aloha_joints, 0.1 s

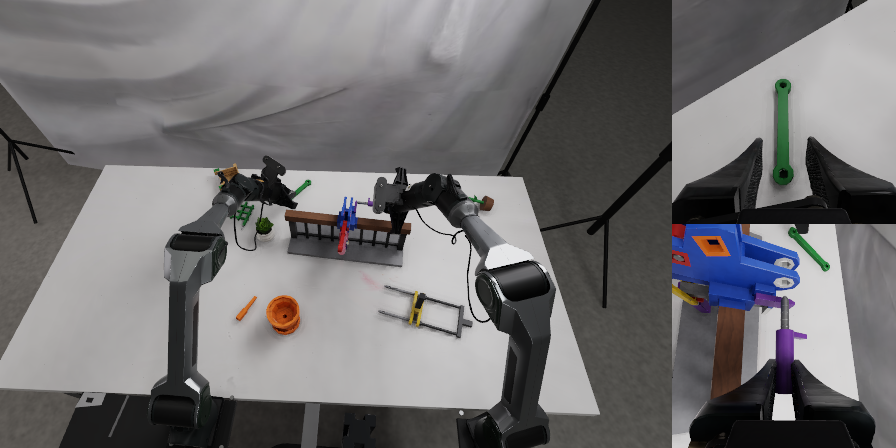R joints 0 122 -99 29 42 -92, 498 -70 151, 41 47 -78, 90 -6 44, 13. L joints 0 144 -110 -49 31 71, 611 200 51, 59 -41 -70, -59 -81 -2, 35. Camera -98 10 910, 57 4 -82, 6 -100 0
[0.008, 2.519, -1.928, -0.855, 0.547, 1.246, 0.36, 0.008, 2.137, -1.727, 0.512, 0.732, -1.609, 0.13]

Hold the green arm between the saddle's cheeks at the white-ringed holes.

[0.030, 2.527, -1.933, -0.857, 0.585, 1.263, 0.36, 0.008, 2.137, -1.727, 0.512, 0.732, -1.609, 0.00]
